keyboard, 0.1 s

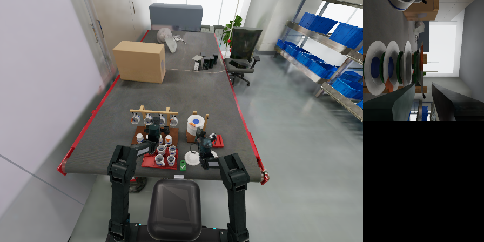R 135 725 621, -10 0 99, 0 -100 0, 25. L -131 751 673, 3 32 95, -100 0 3, 72. Camera 930, 2 72 69, 100 -3 0

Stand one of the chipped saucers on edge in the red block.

R> a1 w2 x1 L> x1
